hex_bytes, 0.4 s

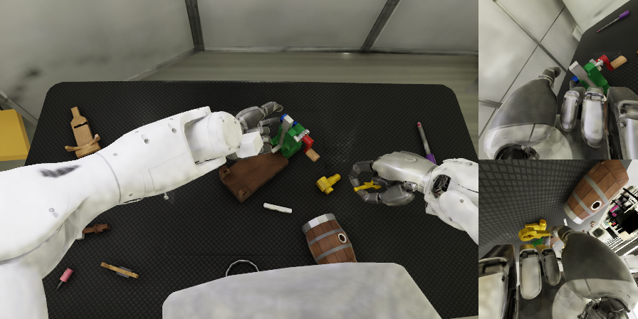R 265 704 257, -49 87 -11, 19 -2 -98, 7, tips -35 -89 193, -33 -100 193, -18 -77 99, 1 -78 93, 19 -85 82. L 87 636 408, 91 5 42, -5 100 -3, 36, tips -49 76 197, -47 120 198, -21 74 101, -1 77 95, 18 83 84. Camera 786, 0 91 42, 100 0 0

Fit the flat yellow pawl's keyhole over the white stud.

7728036F7800800800FFF800800800800800800800800800800800800800800800800800800800800800991800800800800800800800800800800800800800800800
